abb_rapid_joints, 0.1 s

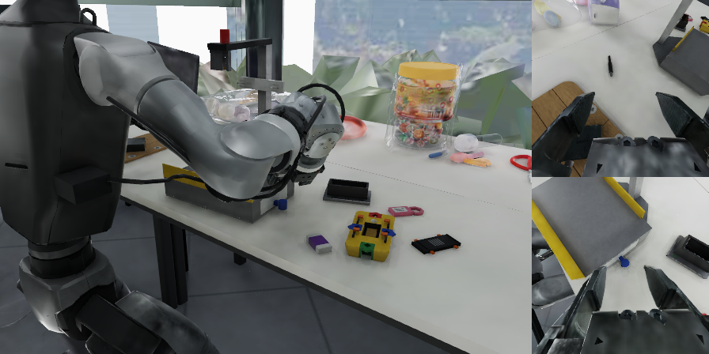R joints -12 -64 0 -15 24 38 62, 255 -198 65, 31 56 -77, 86 -50 -2, 51. L joints -12 54 14 -5 -25 43 -59, 297 224 82, 55 -58 -60, -67 -74 11, 86. Camera -289 -607 359, 71 59 -38, 64 -77 0
T_ROB_R: MoveAbsJ [-12.0,-64.5,-0.5,-15.0,23.7,38.2,62.1], vmax, fine, tool0;
T_ROB_R: g_MoveTo 51.0;
T_ROB_L: MoveAbsJ [-12.3,54.2,14.0,-5.1,-24.8,43.0,-58.6], vmax, fine, tool0;
T_ROB_L: g_MoveTo 85.6;

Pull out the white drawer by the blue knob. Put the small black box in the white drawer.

T_ROB_R: MoveAbsJ [-12.0,-64.9,-0.7,-15.1,23.5,38.6,62.0], vmax, fine, tool0;
T_ROB_R: g_MoveTo 50.5;
T_ROB_L: MoveAbsJ [-10.4,59.6,16.0,0.9,-22.5,41.3,-61.3], vmax, fine, tool0;
